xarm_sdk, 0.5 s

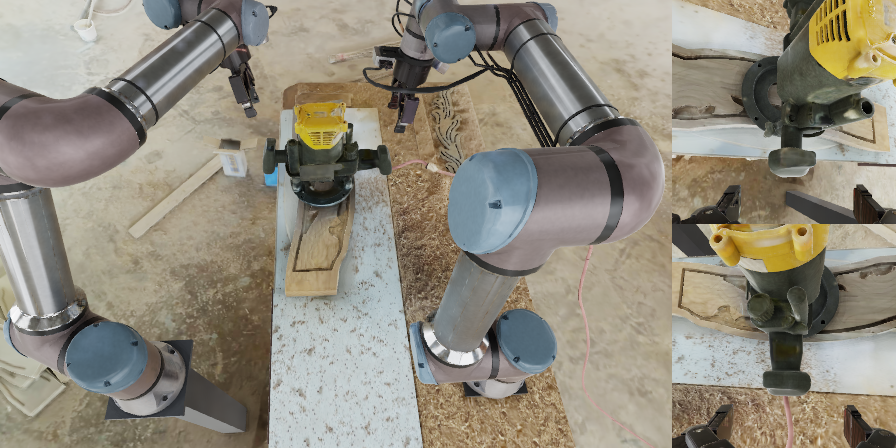R 515 -191 269, -16 15 -98, 99 1 -16, 87. L 563 147 266, -38 -23 -90, -92 -2 39, 88. Camera -188 -8 990, 51 -3 -86, -5 -100 1
right.set_servo_cartesian([514.8, -191.0, 268.9, -170.9, -8.5, 89.2])
right.set_gripper_position(845)
left.set_servo_cartesian([563.1, 146.9, 265.7, 156.3, -11.7, -83.5])
left.set_gripper_position(850)

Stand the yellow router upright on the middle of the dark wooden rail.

finish()
